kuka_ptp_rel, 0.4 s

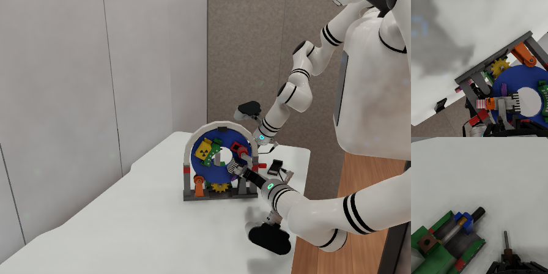R joints 43 101 17 90 12 -79 297, 345 -213 16, 47 -22 -86, -41 -91 1, 12. L joints 11 -105 -48 -70 -152 44 -183, 253 26 121, 51 -84 -21, 78 35 51, 20. Camera 117 763 515, 32 -88 -37, -94 -34 0

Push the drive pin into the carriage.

R: PTP_REL {A1 2.74, A2 -4.82, A3 4.13, A4 11.96, A5 4.81, A6 -8.75, A7 -1.25}
R: GRIP(0.0)
L: GRIP(19.1)
